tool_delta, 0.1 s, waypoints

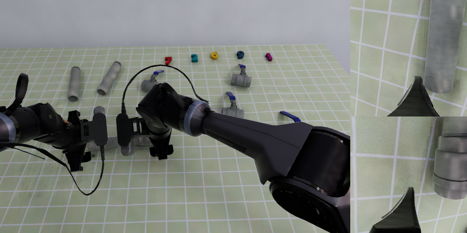R -55 503 330, -7 94 34, -15 -34 93, 69. L -239 510 309, 7 93 37, 16 35 -92, 53. Camera 551, -2 78 62, 100 2 0

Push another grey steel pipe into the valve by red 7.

R497501498500499500501 L497499497500500503501
